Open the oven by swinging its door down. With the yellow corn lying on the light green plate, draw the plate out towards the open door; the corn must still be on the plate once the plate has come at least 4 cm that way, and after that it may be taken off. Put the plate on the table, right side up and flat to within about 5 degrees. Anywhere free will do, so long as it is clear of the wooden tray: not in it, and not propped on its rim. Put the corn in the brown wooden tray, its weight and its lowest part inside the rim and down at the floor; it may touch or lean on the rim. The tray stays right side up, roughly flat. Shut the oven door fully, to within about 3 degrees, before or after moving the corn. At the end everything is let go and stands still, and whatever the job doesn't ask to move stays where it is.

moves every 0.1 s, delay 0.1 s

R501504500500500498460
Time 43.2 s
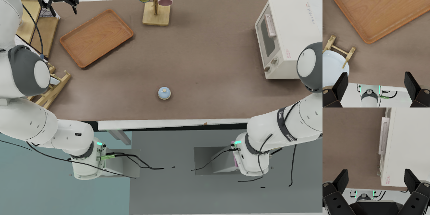C570 R622652426502600493600498509087e612612317 L395674418502598481599501513087e399613312

R502509501501500496460
R504520502501501491460
R506530503502501486469
R506542503503502481484
R507550501504502477492
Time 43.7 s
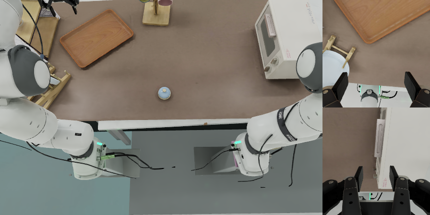C570 R624657429510599493599491508042e611612317 L395674418502598481599501513087e399613312

R507554498505502475500
R508555496505502474500
R509554495505501474500
R510553495505501474500
R510546496505501477500
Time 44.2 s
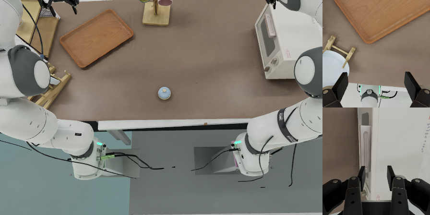C570 R626678432540591496591460504038e609612316 L395674418502598481599501513087e399613312

R509541497505501479500
R508529499505500484500
R506521501504500488500
R504511501503500493500
R503504502503500496500
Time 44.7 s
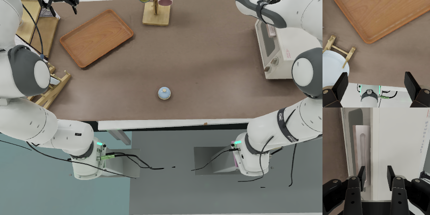C570 R629692431559581499581441502038e608612316 L395674418502598481599501513087e399613312

R502499502502499497500
R502498502502499498500
R502498502502499498500
R501498502
hold
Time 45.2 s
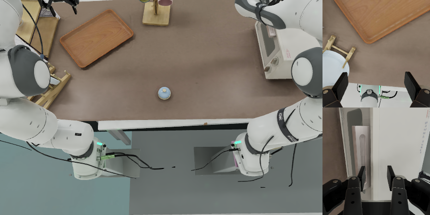C570 R629693431561580499580439501038e608612317 L395674418502598481599501513087e399613312

hold
hold
R501499498
R501499498
R501499498
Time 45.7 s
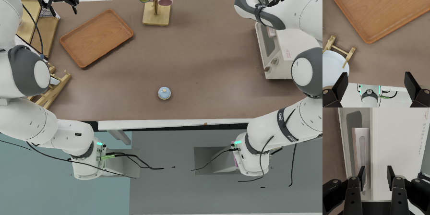C570 R629693432562579500579438501038e608612317 L395674418502598481599501513087e399613312

R501498498
R505502498
R508505499
R513511499
R515513500
R515514500
R513511500
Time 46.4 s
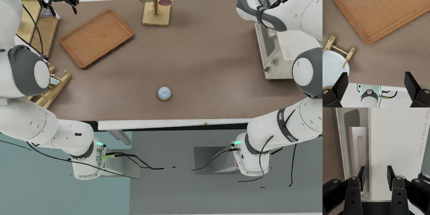C570 R632695431562579501579438501038e608612316 L395674418502598481599501513087e399613312

R510510501
R508510501
R507510502
R506509502
R505509502
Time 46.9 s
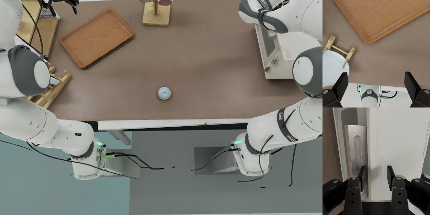C570 R634699431562579501579438501038e608612316 L395674418502598481599501513087e399613312

R504509503
R504507503
R504506503
R504506503
R504506503
R504506503
R503506503
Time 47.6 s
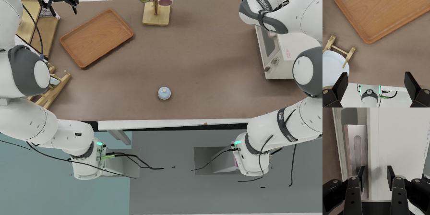C570 R635700431562579501579438501038e608612316 L395674418502598481599501513087e399613312

R502506502
R501506502
R500506502
R499506502
R499506502
R499506502
R499506502
R499506502
R499506502
R499506502
R496506502
R492507502
R483509502499501503500
R474511502499501505500
R464515502499501511500
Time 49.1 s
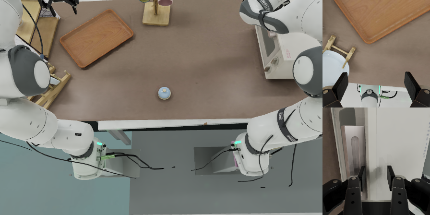C570 R635700431562579502579438501038e609612316 L395674418502598481599501513087e399613312

R457520502499501516500
R455525501499501522500
R457528502499500526500
R459530502499499526500
R462530501499499524500
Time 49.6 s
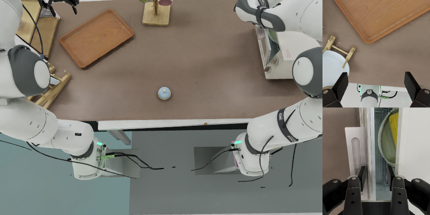C570 R622705431546589502589454499038e608612317 L395674418502598481599501513087e399613312

R463531500498499517506
R461533499498498511506
R471525499498498507506
R468527499498499502500
R468529499498500499500
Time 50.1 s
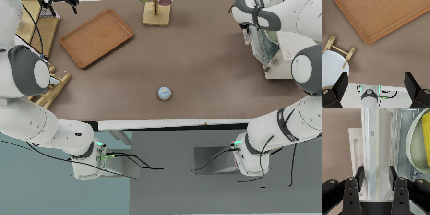C570 R611715432531595502595469500044e608613319 L395674418502598481599501513087e399613312

R474522499
R473525500499499494508
R474525501500499490508
R479518501500499491507
R479519502500499490500
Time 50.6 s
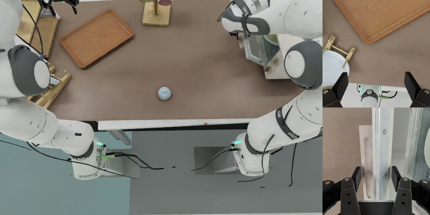C570 R603726431537593500593463500052e605615325 L395674418502598481599501513087e399613312

R483518502500499490500
R485516503500499489500
R488509503500500492500
R490506504499500493500
R492502505499500493500
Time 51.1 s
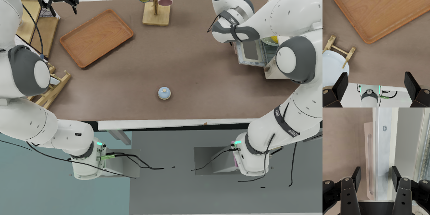C570 R599736430546589501589454501052e602617332 L395674418502598481599501513087e399613312

R493500505500500493500
R492499505500500493500
R492499505500500493500
R493496505499500494500
R493497506499500494500
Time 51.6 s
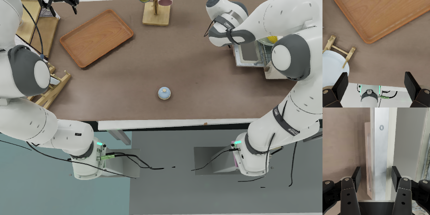C570 R598740430552585501585448501052e600619335 L395674418502598481599501513087e399613312

R493497506500501494500
R493497506500501495500
R493495505500500496500
R494492505500500497500
R495489505
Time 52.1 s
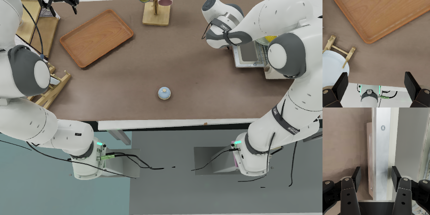C570 R597743430555583501583445501052e599621338 L395674418502598481599501513087e399613312

R495488505
R495488505
R495490504
R496494503
R498498501
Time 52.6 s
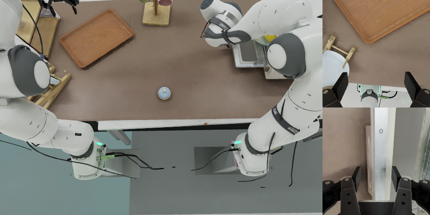C570 R596740431557582501582443500052e599621338 L395674418502598481599501513087e399613312

hold
R501502500
R501502500
hold
hold
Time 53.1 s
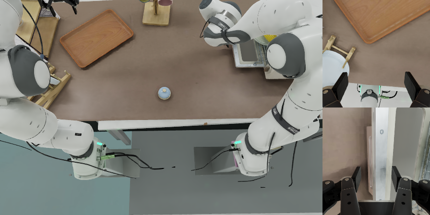C570 R596740431557582501582443500052e598621338 L395674418502598481599501513087e399613312

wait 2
R503493501500499502500
R505486501500499504500
R510469502499497508500
R515454502498494513500
R520445501498492519482
R524442500498491523482
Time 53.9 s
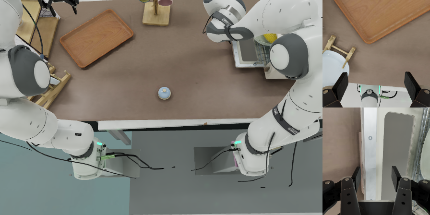C570 R599734434554584501584446503051e601620335 L395674418502598481599501513087e399613312

R528451500499491524483
R530463498499491524500
R527480497500493519500
R525492497500494514500
R518503497500496510500
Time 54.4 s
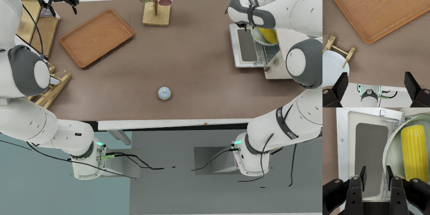C570 R611717438533594503594467511034e607614325 L395674418502598481599501513087e399613312

R513510496500497507500
R507516496500498506500
R504521496501498505500
R502523497501498505500
R501524497500498505500
